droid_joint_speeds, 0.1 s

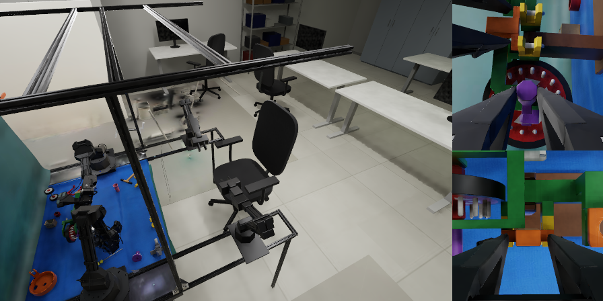R joints 2 41 -34 -29 88 99, 83 57 133, 48 -8 -87, -12 -99 3, 31. L joints -20 27 65 122 87 -93, 68 136 99, 62 -79 3, -1 -5 -100, 15. Camera -346 1033 1182, -32 -70 -63, -91 42 0

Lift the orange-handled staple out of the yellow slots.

[0.00, 0.00, 0.01, 0.00, -0.01, 0.00, 0.52, 0.00, 0.00, 0.00, 0.00, 0.00, 0.00, 1.00]
